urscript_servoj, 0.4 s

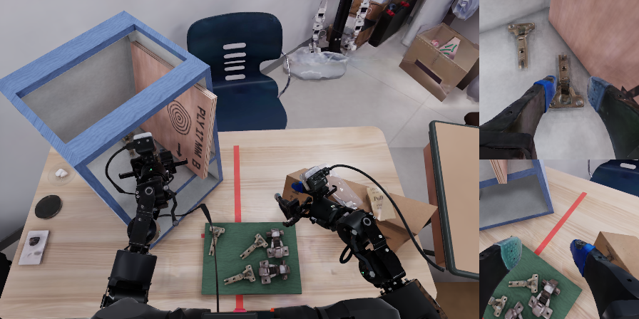R joints 0 48 -11 109 55 13 -34, 326 -113 237, 65 59 -47, 59 -79 -16, 50. L joints -24 -20 13 86 -17 25 45, 452 225 223, 85 21 -49, 24 -97 0, 32. Camera -2 1 925, 52 0 -85, -2 -100 -1
servoj([-0.0056, 0.8314, -0.1921, 1.9075, 0.9686, 0.2336, -0.5955]) # right
rq_move(121) # right
servoj([-0.4158, -0.3456, 0.2243, 1.5059, -0.3020, 0.4337, 0.7826]) # left
rq_move(169) # left

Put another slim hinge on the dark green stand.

rq_move(119) # right
servoj([-0.4230, -0.3451, 0.2116, 1.4967, -0.3023, 0.4208, 0.7922]) # left
rq_move(168) # left
